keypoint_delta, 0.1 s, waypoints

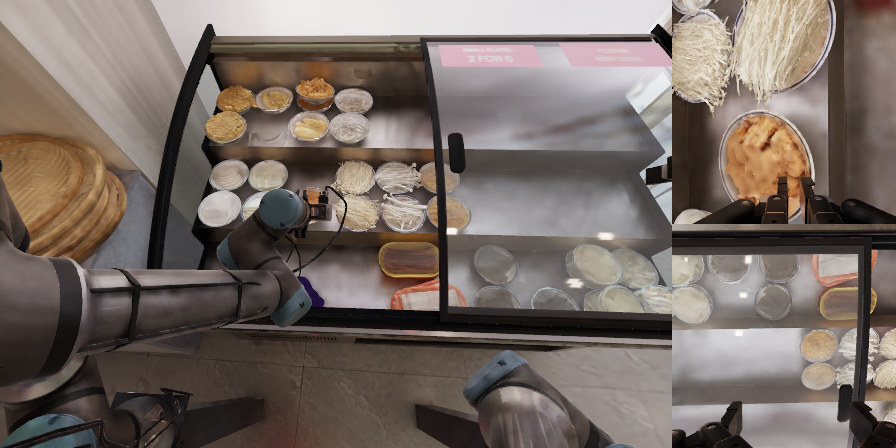R 458 306 240, 0 89 47, -100 -2 4, 88. L -107 707 436, 2 87 48, -5 48 -87, 13. Camera 798, -2 87 50, 100 2 0

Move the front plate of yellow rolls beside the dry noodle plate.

R500500500505500500496500500 L503483580509505486518503494
